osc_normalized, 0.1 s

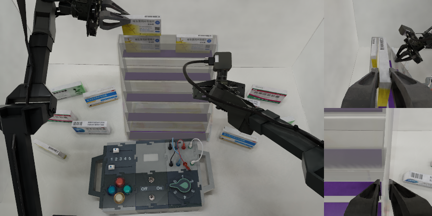R 469 -143 209, 69 1 -72, 2 -100 1, 9. L 558 126 404, 1 -98 -21, -100 0 -2, 12. Camera 14 7 862, 49 2 -87, 3 -100 0

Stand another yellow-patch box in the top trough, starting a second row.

[0.001, -0.004, 0.000, -0.005, 0.000, -0.002, 1.00, 0.000, 0.000, 0.000, 0.000, 0.000, 0.000, 0.81]
